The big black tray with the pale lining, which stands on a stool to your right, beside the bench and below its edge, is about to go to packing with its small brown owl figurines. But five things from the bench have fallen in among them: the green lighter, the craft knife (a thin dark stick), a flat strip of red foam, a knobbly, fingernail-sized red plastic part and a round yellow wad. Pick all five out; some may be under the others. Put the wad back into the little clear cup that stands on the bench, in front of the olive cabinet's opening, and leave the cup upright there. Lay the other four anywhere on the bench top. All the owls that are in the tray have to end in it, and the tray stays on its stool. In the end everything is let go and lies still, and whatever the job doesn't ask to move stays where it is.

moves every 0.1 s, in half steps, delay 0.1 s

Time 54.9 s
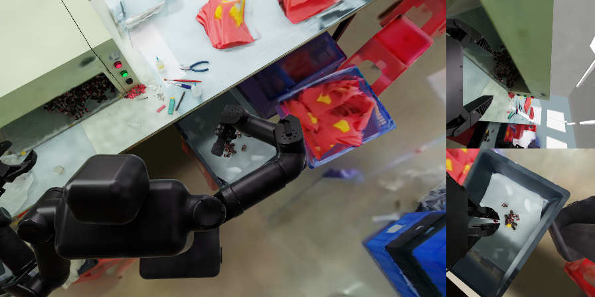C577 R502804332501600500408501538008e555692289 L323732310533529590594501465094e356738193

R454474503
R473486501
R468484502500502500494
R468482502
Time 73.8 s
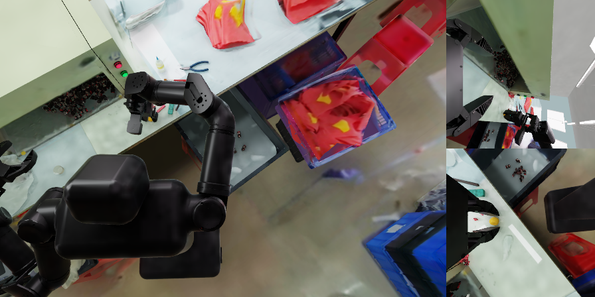C577 R422779349500600500401500510031e495683321 L323732310533529590594501465094e356738193

hold
hold
hold
R502470499
R507442498
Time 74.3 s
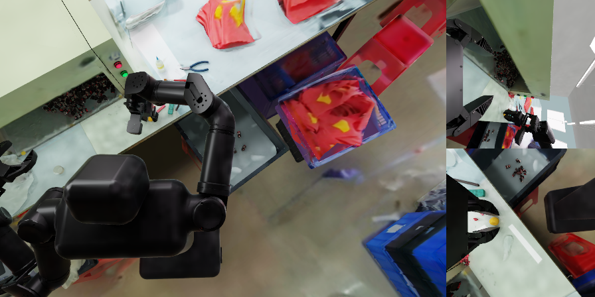C577 R423777348501600500401501510032e497681321 L323732310533529590594501465094e356738193

R538428497500500500505
R566432490500500500505
R586438487500500500508e594464480
R587440483500498500506e593468474
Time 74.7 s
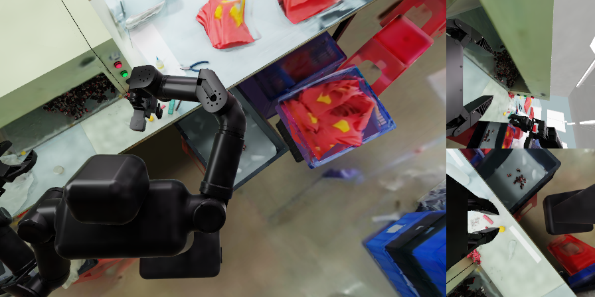C577 R434764347500600500401500511036e509674318 L323732310533529590594501465094e356738193

R587442483500498500508
R587442483500500500506
R587444483500500500508
R589446483500500500506
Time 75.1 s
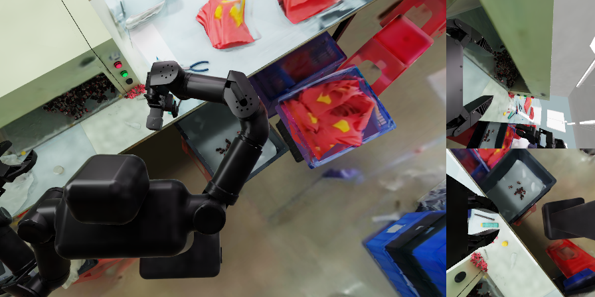C577 R449754344500600500401500511043e524669312 L323732310533529590594501465094e356738193

R589446483500500500508
R589444483500500500505
R580448485500500500507
R573454488502500500505
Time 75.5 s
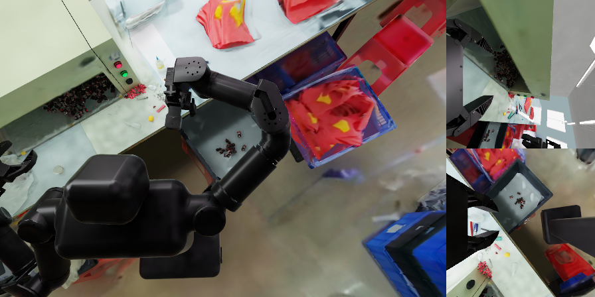C577 R467743341500600500401500511051e539666303 L323732310533529590594501465094e356738193

R541474492
R513492497e507488489
Re496490499
hold
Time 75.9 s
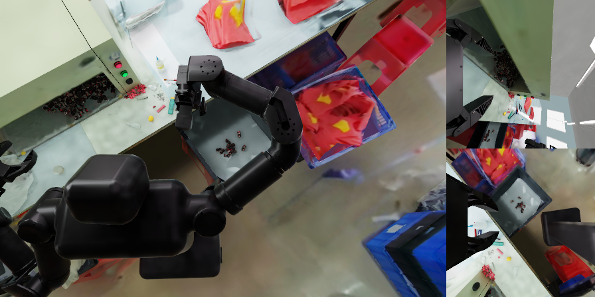C577 R475738340500600501401500511055e545664297 L323732310533529590594501465094e356739193

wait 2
L503504503e500502502
L510516511499502498500e500508508
L521534524495504495500e500516516
L536550536494506492500e502524525
